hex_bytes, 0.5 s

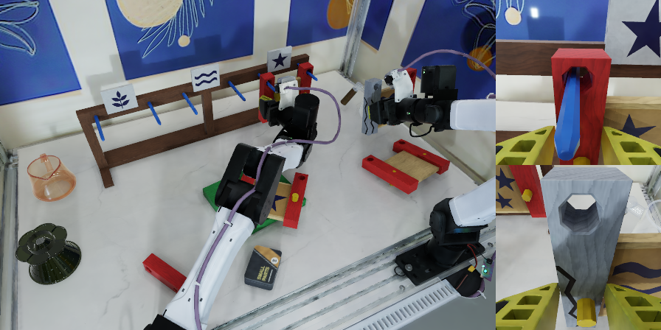R 348 548 770, -40 50 77, 89 1 45, 32. L 65 558 837, -44 -2 90, 90 0 44, 33. Camera 693, 0 70 71, 100 0 0

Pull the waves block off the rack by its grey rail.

800800800800800800FFF7ED801838800800800FFF
